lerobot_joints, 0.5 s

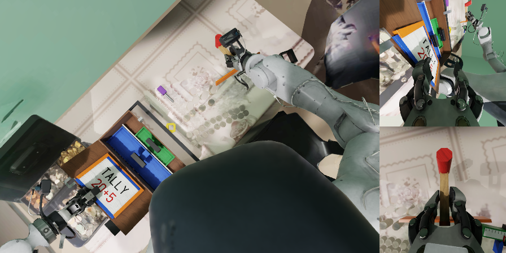R joints -39 -42 20 -76 -22 11 23, 560 -267 71, 66 21 -72, 29 -96 -1, 22. L joints -8 24 44 -112 -33 -29 -40, 217 328 207, 38 -75 -54, 6 -56 83, 51. Camera 190 20 1054, 15 -5 -99, -32 -95 0
{"right_j1.pos": -38.6, "right_j2.pos": -42.0, "right_j3.pos": 20.2, "right_j4.pos": -75.7, "right_j5.pos": -22.5, "right_j6.pos": 10.8, "right_j7.pos": 23.1, "right_grip.pos": 18, "left_j1.pos": -7.9, "left_j2.pos": 24.4, "left_j3.pos": 43.6, "left_j4.pos": -111.9, "left_j5.pos": -32.8, "left_j6.pos": -29.4, "left_j7.pos": -40.1, "left_grip.pos": 43}

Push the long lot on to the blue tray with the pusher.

{"right_j1.pos": -40.8, "right_j2.pos": -40.1, "right_j3.pos": 19.7, "right_j4.pos": -82.5, "right_j5.pos": -23.7, "right_j6.pos": 13.7, "right_j7.pos": 21.0, "right_grip.pos": 0, "left_j1.pos": -9.7, "left_j2.pos": 20.4, "left_j3.pos": 45.0, "left_j4.pos": -115.0, "left_j5.pos": -27.4, "left_j6.pos": -26.7, "left_j7.pos": -34.1, "left_grip.pos": 43}
